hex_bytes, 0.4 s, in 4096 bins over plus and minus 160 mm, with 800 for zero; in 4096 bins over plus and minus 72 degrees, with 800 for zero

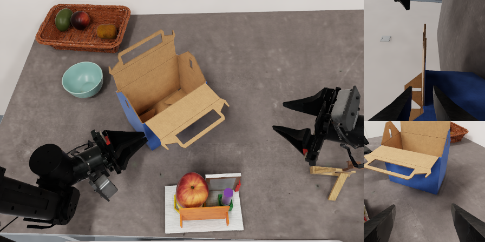R 181 505 293, -80 38 46, 50 1 86, 59. L -123 559 281, 89 0 45, 2 100 -4, 22. Camera 710, -5 87 50, 100 5 0

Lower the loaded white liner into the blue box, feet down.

8008008008008008005239947EB7F573B8105DDBE7
